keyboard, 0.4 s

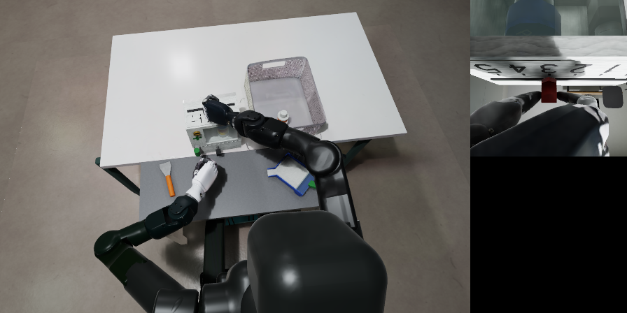R -89 803 561, -13 57 81, -99 0 -16, 17, tips -15 85 172, -17 129 181, -23 96 122, -42 99 120, -60 102 115. L -136 912 382, -33 45 83, 89 -14 43, 33, tips -4 96 169, -6 147 179, 4 105 117, 24 109 118, 42 111 116. Camera 1043, -2 91 40, 100 2 0

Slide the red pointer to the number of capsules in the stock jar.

R> x17 L> a3 r2 w1 z7 thumb 0 -1 0
